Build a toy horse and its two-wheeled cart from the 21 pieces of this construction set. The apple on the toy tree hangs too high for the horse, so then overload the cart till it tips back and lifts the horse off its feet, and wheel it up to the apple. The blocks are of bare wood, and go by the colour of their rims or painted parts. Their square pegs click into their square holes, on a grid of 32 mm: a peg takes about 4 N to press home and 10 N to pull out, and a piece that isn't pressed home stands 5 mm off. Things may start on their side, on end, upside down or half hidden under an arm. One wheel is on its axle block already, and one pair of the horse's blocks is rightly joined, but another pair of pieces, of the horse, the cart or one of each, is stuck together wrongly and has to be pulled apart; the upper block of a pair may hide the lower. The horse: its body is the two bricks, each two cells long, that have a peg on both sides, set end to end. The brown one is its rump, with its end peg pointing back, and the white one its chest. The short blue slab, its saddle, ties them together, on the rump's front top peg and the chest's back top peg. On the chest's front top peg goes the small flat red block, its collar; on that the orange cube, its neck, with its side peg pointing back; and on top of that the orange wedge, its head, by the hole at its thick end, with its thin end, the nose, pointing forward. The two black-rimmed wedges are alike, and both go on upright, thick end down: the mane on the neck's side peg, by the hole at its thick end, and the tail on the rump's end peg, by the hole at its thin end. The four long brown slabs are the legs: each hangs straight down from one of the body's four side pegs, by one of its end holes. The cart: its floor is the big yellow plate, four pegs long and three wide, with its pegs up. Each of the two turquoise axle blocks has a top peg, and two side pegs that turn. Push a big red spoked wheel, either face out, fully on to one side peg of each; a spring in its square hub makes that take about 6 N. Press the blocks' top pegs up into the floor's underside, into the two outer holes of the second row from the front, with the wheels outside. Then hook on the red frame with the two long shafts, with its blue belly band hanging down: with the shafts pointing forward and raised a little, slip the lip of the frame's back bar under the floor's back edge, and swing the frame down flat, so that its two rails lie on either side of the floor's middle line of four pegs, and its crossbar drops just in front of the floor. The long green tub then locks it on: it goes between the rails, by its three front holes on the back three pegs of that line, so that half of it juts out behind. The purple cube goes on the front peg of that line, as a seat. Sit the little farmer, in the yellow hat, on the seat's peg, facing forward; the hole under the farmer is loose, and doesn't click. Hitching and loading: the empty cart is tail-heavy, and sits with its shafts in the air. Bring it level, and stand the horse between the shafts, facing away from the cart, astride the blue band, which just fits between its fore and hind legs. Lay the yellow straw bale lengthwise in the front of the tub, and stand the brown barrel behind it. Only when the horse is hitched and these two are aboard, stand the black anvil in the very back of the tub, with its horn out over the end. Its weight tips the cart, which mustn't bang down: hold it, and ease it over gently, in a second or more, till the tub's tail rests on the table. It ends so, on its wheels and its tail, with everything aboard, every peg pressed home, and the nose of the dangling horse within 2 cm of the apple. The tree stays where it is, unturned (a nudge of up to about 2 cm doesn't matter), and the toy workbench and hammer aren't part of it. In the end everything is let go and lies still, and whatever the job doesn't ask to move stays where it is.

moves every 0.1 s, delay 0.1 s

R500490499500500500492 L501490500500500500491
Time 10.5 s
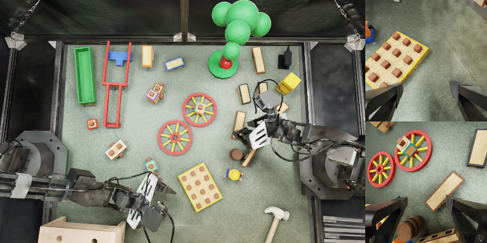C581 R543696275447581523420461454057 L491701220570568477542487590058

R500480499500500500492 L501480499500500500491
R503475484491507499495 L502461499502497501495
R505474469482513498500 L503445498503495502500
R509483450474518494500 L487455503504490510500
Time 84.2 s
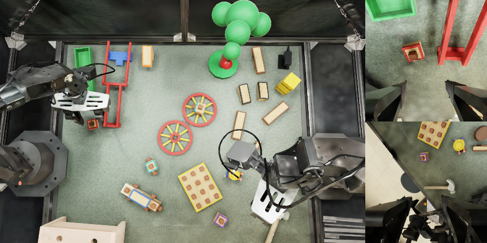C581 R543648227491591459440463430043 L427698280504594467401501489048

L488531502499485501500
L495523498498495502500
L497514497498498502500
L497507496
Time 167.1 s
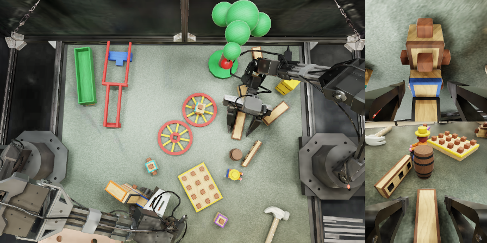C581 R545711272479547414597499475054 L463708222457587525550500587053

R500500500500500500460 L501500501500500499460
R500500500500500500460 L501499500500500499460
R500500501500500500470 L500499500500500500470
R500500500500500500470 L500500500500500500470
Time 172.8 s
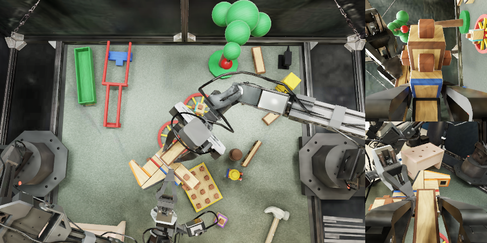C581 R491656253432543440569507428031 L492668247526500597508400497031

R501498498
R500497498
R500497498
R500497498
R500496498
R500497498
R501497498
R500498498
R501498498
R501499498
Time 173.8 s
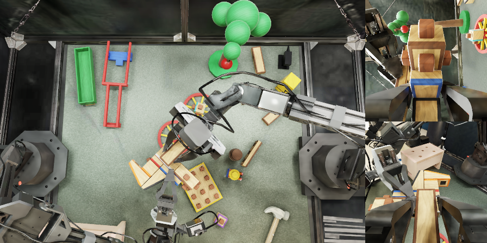C581 R491656253432543440569508428031 L492668247526500597508400497031

R500498499
hold
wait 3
R500498499500499499490
R501495497
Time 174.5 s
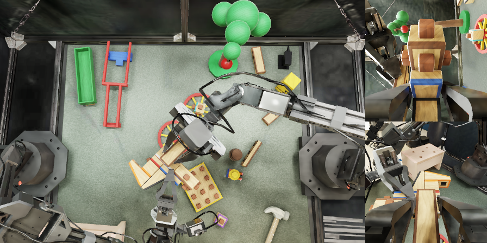C581 R492656252432543440569508428031 L492668247526500597508400497031

R500494497
R498494500
R498497501
R498500501
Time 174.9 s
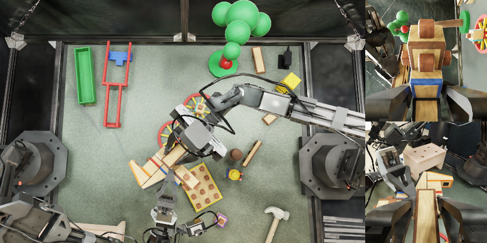C581 R492656251433543439570507429031 L492668247526500597508400497031

R498501501
R497501501
R498501501
R498502501
R498501500
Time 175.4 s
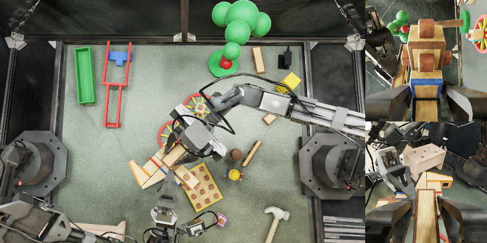C581 R492656251433543439570507429031 L492668247526500597508400497031

R498502501
R498502501
R498501501
hold
R499501501
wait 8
R500497501501499500490
R500494501
R500495501
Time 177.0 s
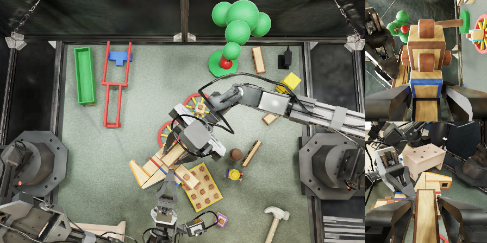C581 R492655252433543439570509429031 L492668247526500597508400497031

R500499501
R501503500
R501504500
R500505501
R501505501
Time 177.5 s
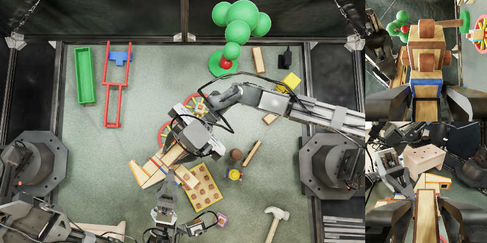C581 R491655252434544439570509430031 L492668247526500597508400497031

R501505501
R501504500
R501503500
R502503500
R502503499
R502503500
R502503500
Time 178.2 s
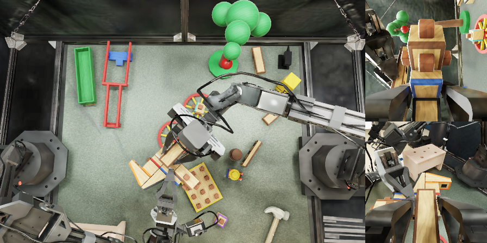C581 R491655252434543439570508429031 L492668247526500597508400497031

R502502501
hold
hold
hold
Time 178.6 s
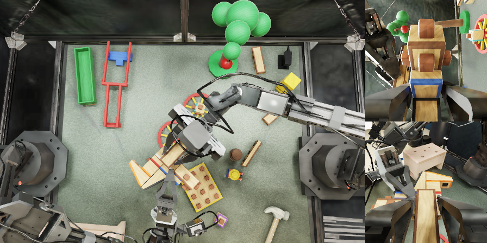C581 R492656251434544439570508430031 L492668247526500597508400497031

hold
R500501500
R499502500
R499504500
R499505501
R499506500
R500506500
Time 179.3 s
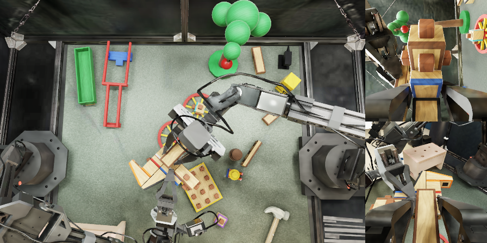C581 R491657251434544439571508430031 L492668247526500597508400497031

R500505501
R499505500
R500507500
R500509501
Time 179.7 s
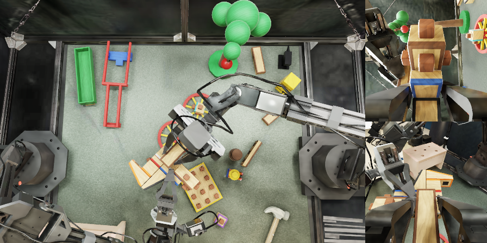C581 R491658252434543439570509429031 L492668247526500597508400497031

R501510501500500498490
R501510501
R501511501
R502514501501499497490
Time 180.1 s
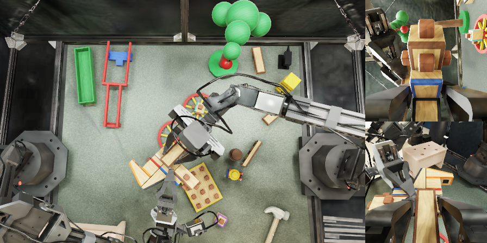C581 R491659252434543439570509429031 L492669247526500597508400498031

R502515501501499496490
R502516501501499496490
R502516501501499496490
R503518502502499496490
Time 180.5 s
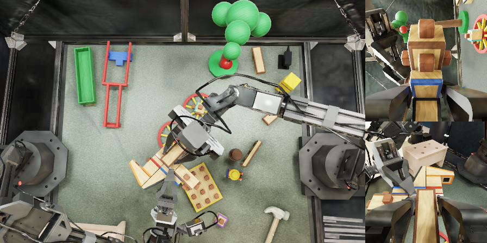C581 R491661252434544439570507429031 L492669247526500597508400498031

R503519502502499496490 L500498501
R504520502502499496490 L500498500
R500500500500500500490 L500498500
L500498501
R500503500 L501498500
R501504500
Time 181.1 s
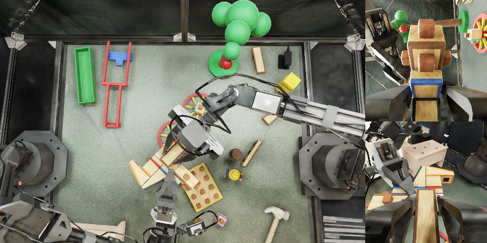C581 R491661252434544439570507429031 L492669247526500597509400498031

R502507501501501499490 L501498500
R502510501501502498490
R501510502501502498490
R501511502503501496490
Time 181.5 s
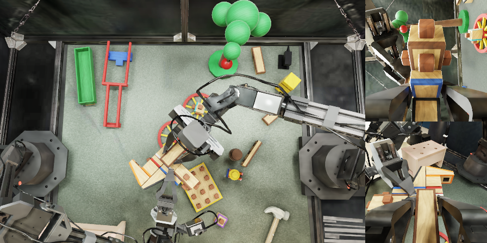C581 R491661252433543439569507428031 L492669247526500597508400498031

R501512502505501494490
R501513501504499494490
R500512502503497495490
R501512502500496497490
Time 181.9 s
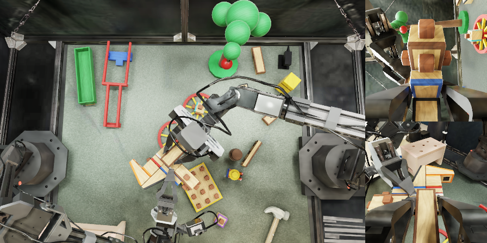C581 R491661252434546440569506428031 L492669247526500597508400498031

R501511502497495498490
R501512501496496500490
R501511501497497503490
R502511500499501502490
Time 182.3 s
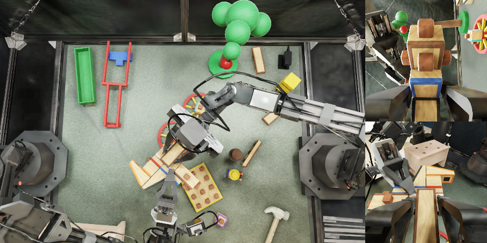C581 R491661252436542436572505431031 L492669247526500597508400497031

R502512500501504501490
R502511500504504500490
R501511502507503500490
R501511501508499498490
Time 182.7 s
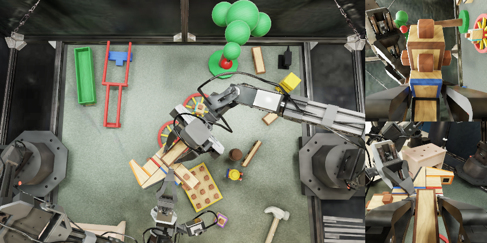C581 R491661252432540439569508428031 L492669247526500597509400497031

R501512501508497495490
R501513501504497494490
R501512502500499495490
R501513501499499496490
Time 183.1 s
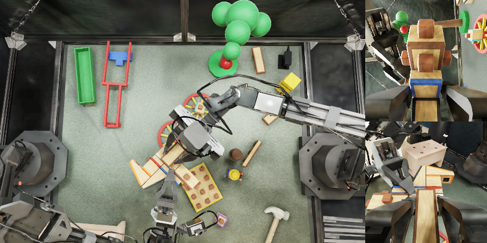C581 R491661252433544440570509429031 L492669247526500597509400497031

R501512501
R501512501
R501512501502499498490
R501512501502499497490
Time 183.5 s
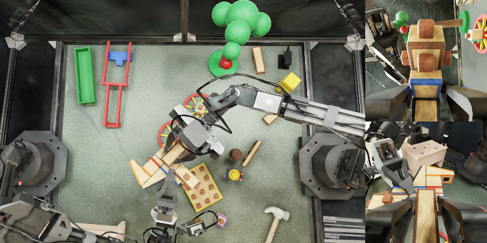C581 R492661252434543439570507429031 L492669247526500597509400497031

R501511501
R501511501
R501512501502499498490
R501512501
R501509501
R501506501
R501503500
R501503500
R500502500
R501502500501499499490
R501500500
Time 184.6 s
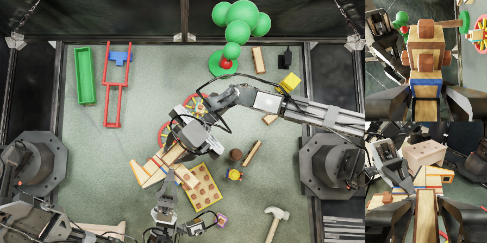C581 R491661252434544439570506429031 L492669247526500597508400497031

hold
R500499500
R500498501
R500498501
R501497500
R501497501
